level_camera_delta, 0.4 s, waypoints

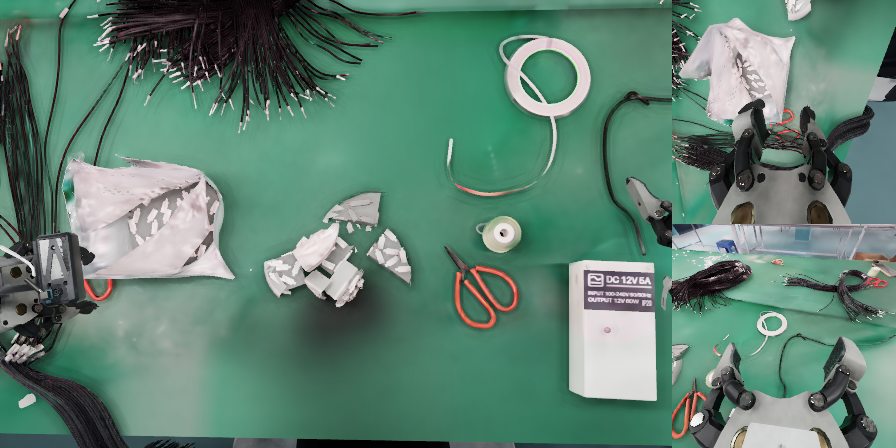R 348 699 156, -24 25 94, 97 0 25, 120. L -337 723 25, 48 86 16, 16 9 -98, 44. Camera 874, -5 99 13, 100 5 0

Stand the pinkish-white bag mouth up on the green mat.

done
